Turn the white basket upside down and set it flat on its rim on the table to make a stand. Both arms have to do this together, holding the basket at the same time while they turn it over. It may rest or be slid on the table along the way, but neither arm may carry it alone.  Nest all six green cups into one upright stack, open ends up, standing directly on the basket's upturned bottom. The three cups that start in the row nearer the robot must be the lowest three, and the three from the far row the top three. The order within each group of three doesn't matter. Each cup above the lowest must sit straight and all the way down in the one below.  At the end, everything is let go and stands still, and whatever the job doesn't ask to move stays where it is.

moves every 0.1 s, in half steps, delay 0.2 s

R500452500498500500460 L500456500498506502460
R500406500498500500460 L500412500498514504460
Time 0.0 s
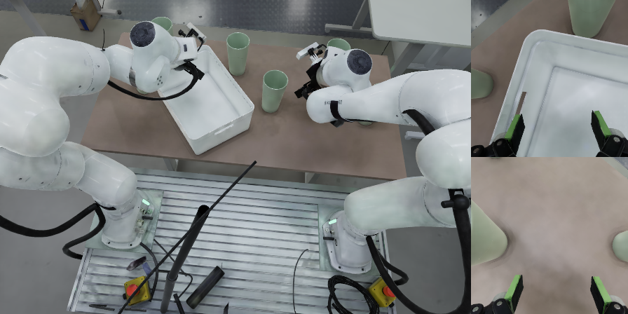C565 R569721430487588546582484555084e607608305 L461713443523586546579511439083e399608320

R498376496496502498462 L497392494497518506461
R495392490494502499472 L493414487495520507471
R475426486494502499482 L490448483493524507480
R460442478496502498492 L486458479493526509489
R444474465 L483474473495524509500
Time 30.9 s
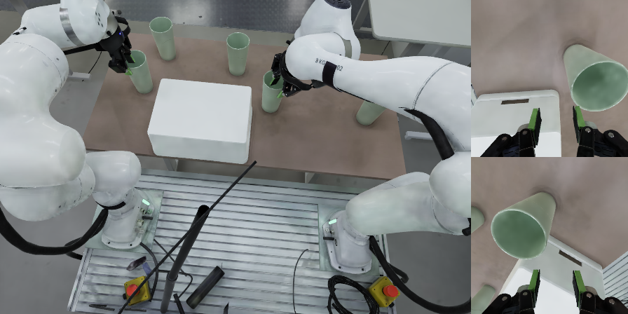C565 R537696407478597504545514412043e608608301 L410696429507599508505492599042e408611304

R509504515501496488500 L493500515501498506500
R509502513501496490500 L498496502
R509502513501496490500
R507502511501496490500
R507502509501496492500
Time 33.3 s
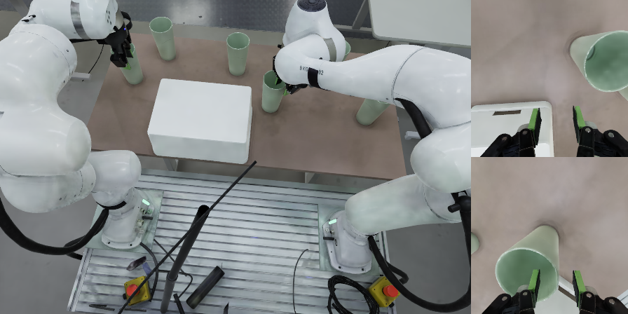C565 R542707415495600506552508415043e603607310 L409696433500600508505492600042e410610308

R502498502502500500462
R502498500500500498472
R502500500500500498482
R500500500500500500492
R500470500
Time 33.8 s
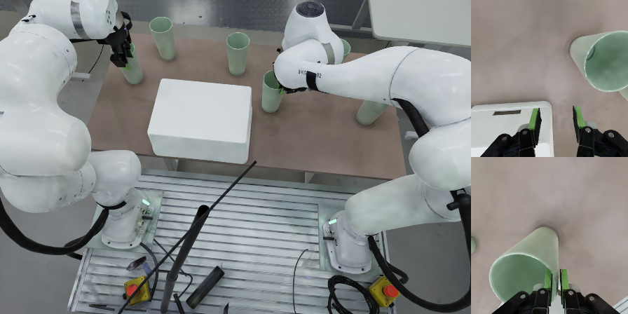C565 R542709415495600507553508415004e602607310 L409696433500600508505492600042e410610308

R500440500
R502420498
R502424498
R502432500
R502458500
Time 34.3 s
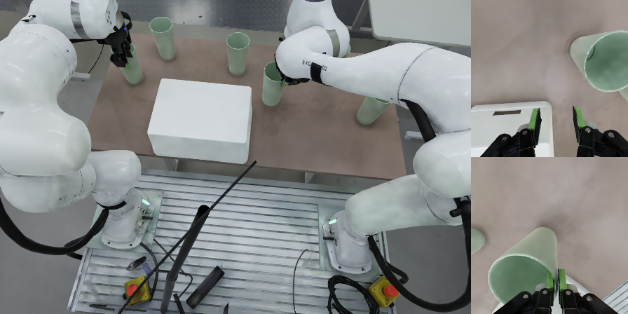C565 R542695415495600507553509415004e603607307 L409696433500600508505492600042e410610308

R500456496
R498446496
R498426496
R486430481500494500497
R475446472500488500497
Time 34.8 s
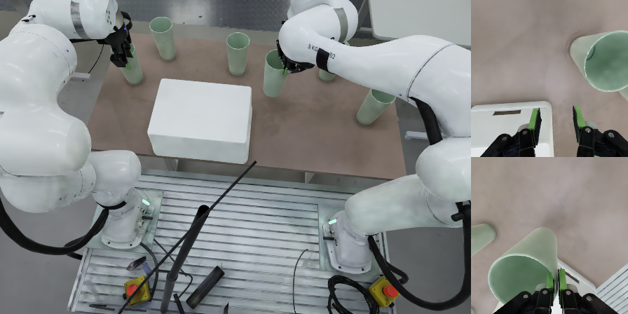C565 R542680415495600507553509416004e604607305 L409696433500600508505492600042e410610308

R478462476500490500497
R473474468500486500497
R462486461500480500497
R454486454500482500497
R459486454500482500497
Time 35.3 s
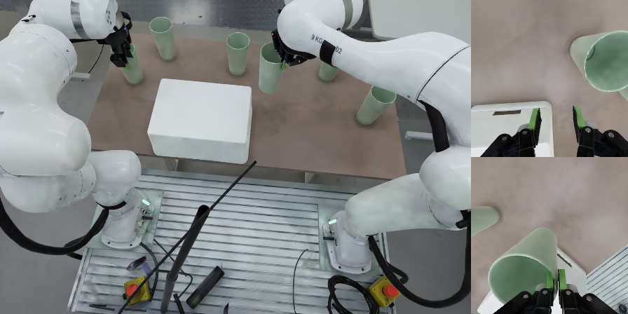C565 R534671407494600506564508424004e605608303 L409696433500600508505492600042e410610308

R459492454500480500497
R451496448500480500497
R451494446502482500497
R455494450500484502497
R458496456500488502497
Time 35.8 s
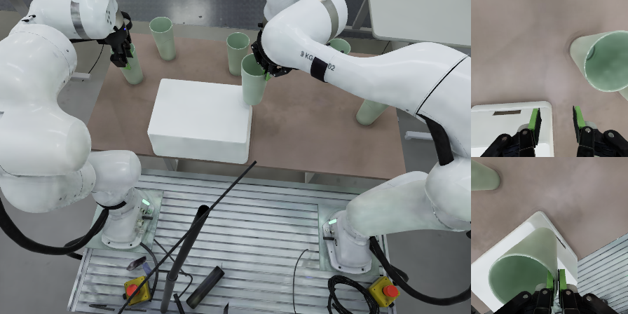C565 R521669394494600505577508436004e605608300 L409696433500600508505492600042e410610308

R458498456500490500497
R458498456500492500497
R460498460
R478500480500498500497
R485500485
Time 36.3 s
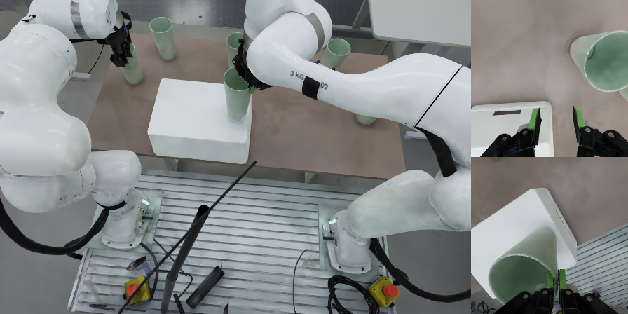C565 R510668382493600505582509444004e605608299 L409696433500600508505492600042e410610308

R482498482500498500497
R478498478
R482498484500498500497
R489500491
R489498491
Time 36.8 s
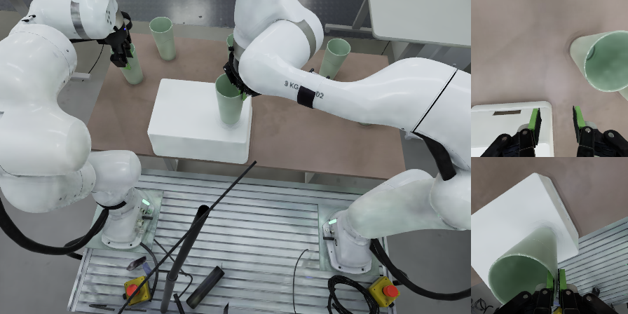C565 R506669378493600504583508445004e604608299 L409696433500600508505492600042e410610308

R489498489500498500497
R489498489
R489500489
R493500493
R496498496
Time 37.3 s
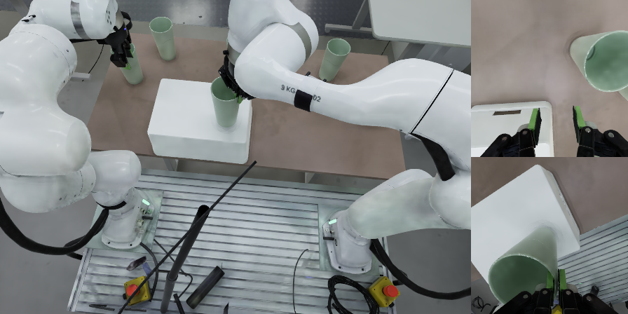C565 R503668375493600504584508447004e603608299 L409696433500600508505492600042e410610308

hold
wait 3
R500506500502500500497 L478504522500494500500
R500512498 L458508544500490500500
R500518498504498500497 L443512558500488500500
R502512498 L469506537500494500500
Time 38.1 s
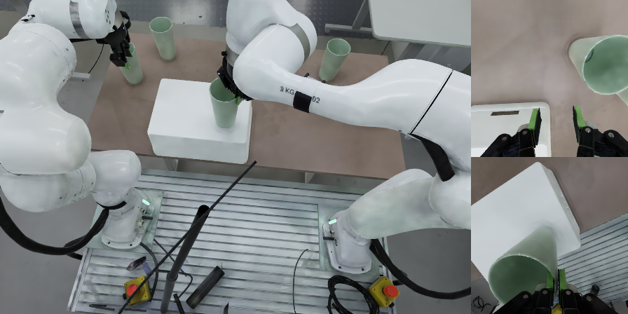C565 R502669374493600504584508447004e603608299 L405697437500600509501491600042e409609311

R502510500 L478520526500496502500
R502510500 L474538527500494502500
R500510502 L476536526
R500510500 L489536515
R498510500 L502532502
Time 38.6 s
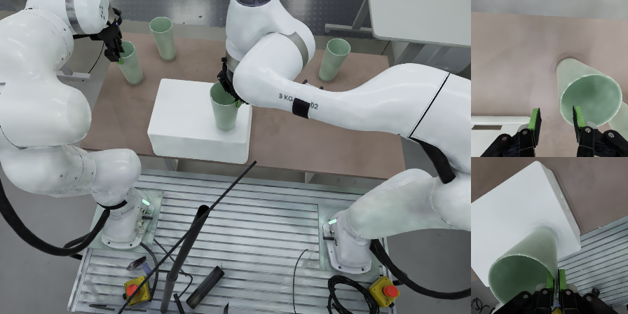C565 R503672374493600505585508447004e604608299 L398704445500600509495491599042e408608321

R500510500 L500530500500500502460
R500506500 L498514504500500500460
R500502500500500502539 L498496502498500500461
R500502500500500502539 L498498500498500500470
R502480498500500500535 L498502500500500500479
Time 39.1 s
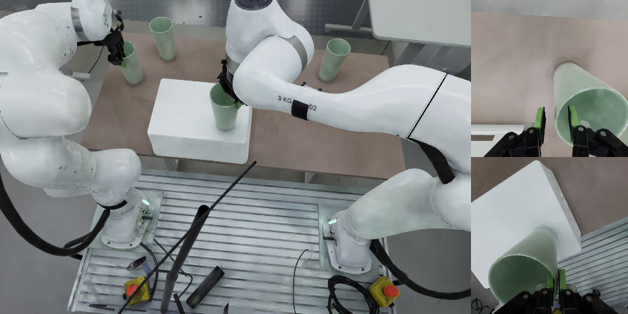C565 R502673374493600506585509447007e604608298 L398708446500600509495491599021e407608325

R506458495500500500526 L498502502500500500489
R518434498500506500516 L498474500
R530430503500510500507 L498444500
R543460510500518500500 L509424491500504500500
R552490515500524500500 L522430480498508500496
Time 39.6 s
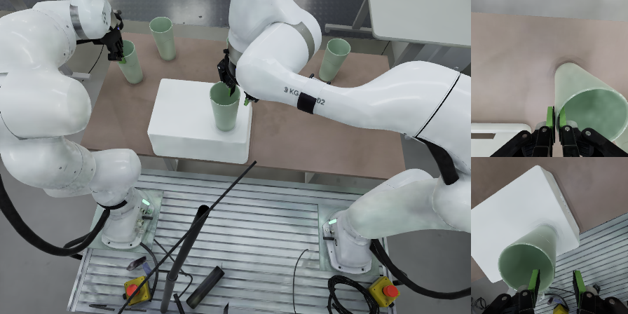C565 R505662375493600506582509444043e605608297 L398704446500600509495491599004e407608323

R548510516500522500500 L524448480498508500496
R545506514500522500500 L530454475498512500496
R547502514500522500500 L537456468500514500496
R554504515500522500500 L547456461500516500496
R556510515500522502500 L543456462500516500496
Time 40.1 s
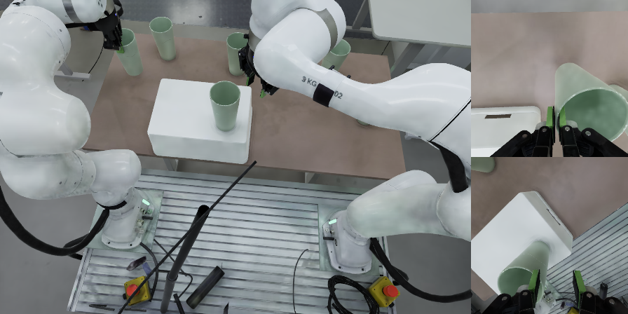C565 R518661379495600507569509428043e608609292 L405689440500600509504491600004e408609315

R557514511500520502500 L541458464498516500496
R561516512500518500500 L541456466500516500496
R561520512502518500500 L543454464500516500496
R565524512502516500500 L543454464500514500496
R567526512502516500500 L543456464498514500496
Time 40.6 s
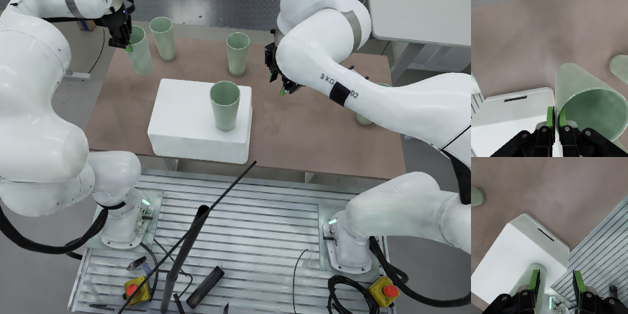C565 R533663383496600507554508416043e611611285 L417677430502600509520491598004e409611305

R567524512500516502500 L543456466498516500496
R566526514500514502500 L541456464498516500496
R567526512502514500500 L541456466500516500496
R541518506502508500500 L524472478500508500496
R541516506502510500500 L524474478500508500496
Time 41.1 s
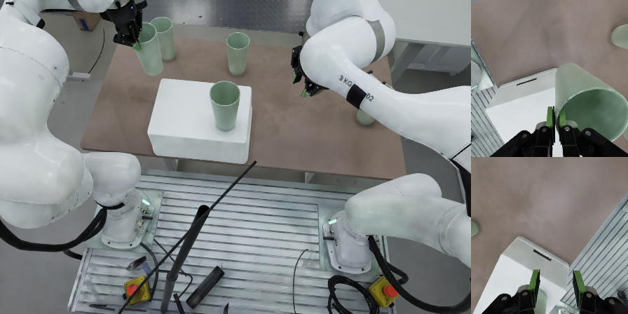C565 R551670386497600508541508409043e613614278 L428666421503600509533491594004e408613298

R553520511500512500500 L532466473498514500496
R574526513500514500500 L545452464500516500496
R541516506502508500500 L524468478500508500496
R537516507502508500500 L522476480498508500496
R551520509502514500500 L534468475498514500496
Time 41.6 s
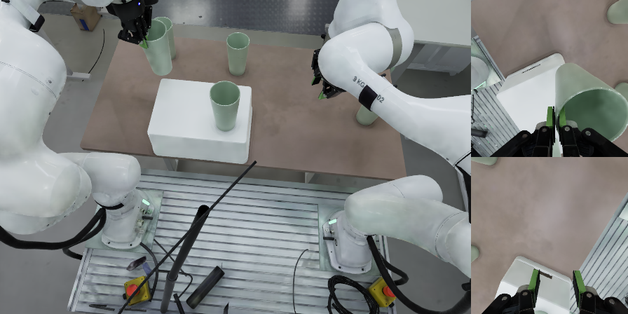C565 R564674388497600508532508406043e614616273 L436657414503600509542490590004e407614295

R574528513502516500500 L547450463500516500496
R543518506502508500500 L526468475500508500496
R539516506500508500500 L522476480498508500496
R553518511500512500500 L534468477498514500496
R574526513500516500500 L547452463500516500496
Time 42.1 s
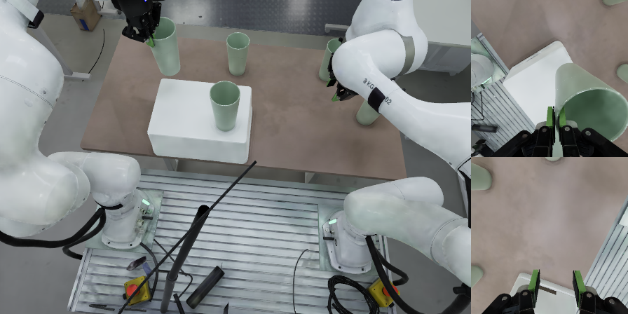C565 R575678390499600509521509403043e613617270 L444650408505600508551491585004e406615293

R541518506502508500500 L526468475500508500496
R537516507502508500500 L522476480498508500496
R551520509502512500500 L532468475498514500496
R574528513502516500500 L545452464500516500496
R543518508502508500500 L526468477500508500496
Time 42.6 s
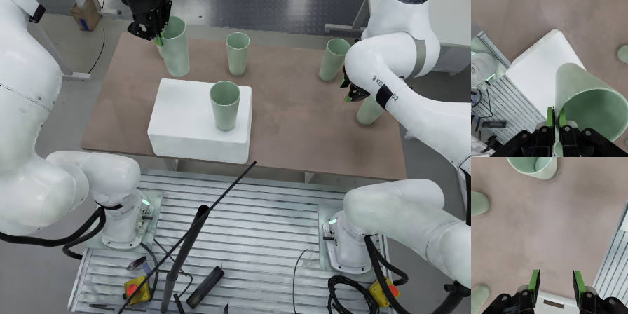C565 R590683393499600508509508401043e612618269 L453641401506600507562491578004e405615294

R539514506500508500500 L524476482498508500496
R551518509500512500500 L534474477498514500496
R574526513500516500500 L547460463498516502496
R541518510502508500500 L526474477500508502496
R537516507500508498500 L526484481498508500496
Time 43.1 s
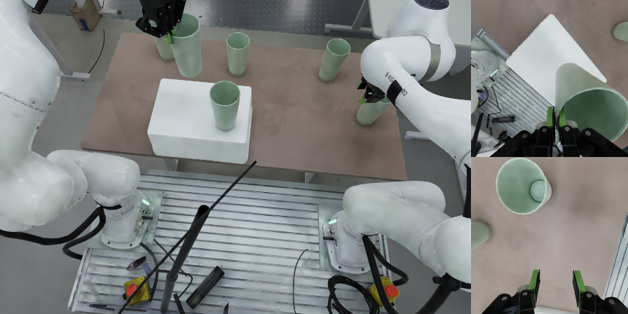C565 R605688396500600508497508400043e610617270 L463633393506600507571491570004e405614295

R551520509500512498500 L534486475498512500496
R574528513500516500500 L547478461500514500496
R543518510502508500500 L526484477500508500496
R537516509502508500500 L524496480498508500496
R547518510500512500500 L534500477498512500496
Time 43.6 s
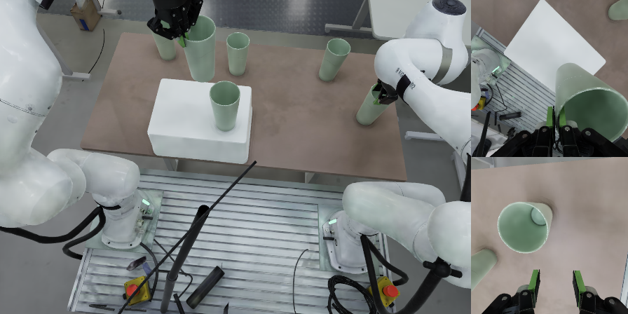C565 R617692398501600508487508401043e607616273 L471628386507600506577491564004e405613297

R563524510500512500500 L543496468500512500496
R543518510500508500500 L528494477500508500496
R514506505 L523498484500508500496
L523500484500508500496
L525498484500506500496
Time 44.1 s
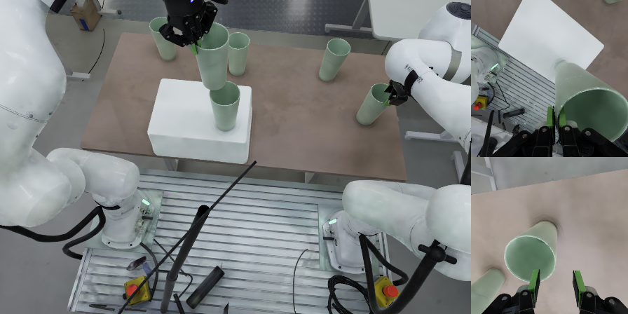C565 R627696400501600508479508403043e607614276 L478628380508600505582491556004e405613297

L517498486500504500496
L513498491500504500496
L513498491
L513498493498504500496
L513498493
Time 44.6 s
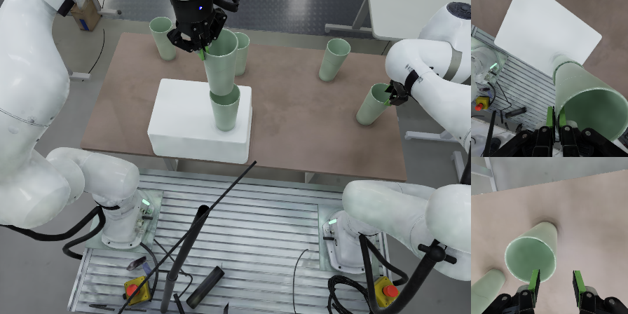C565 R627696400501600508479508403043e607614276 L483628376508600505585491553004e405613297

L511498493498504500496
L506498495
L502498496
hold
hold
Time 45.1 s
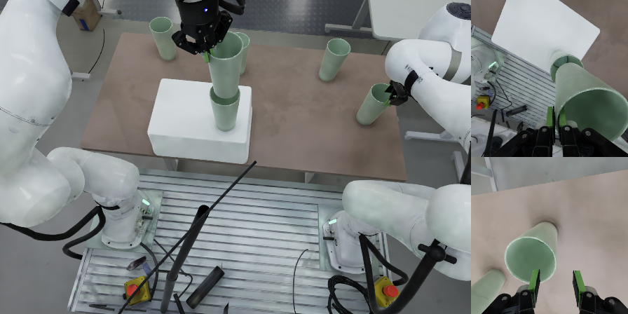C565 R627696400502600508479508403043e607614277 L485628374508600504586491550004e405613297

hold
R502530502 L498520502500500502496
R502560504 L498542504498498504496
R503552506 L500538504
R503532506 L500542504
R502524504 L498554500
R502526502 L500548500
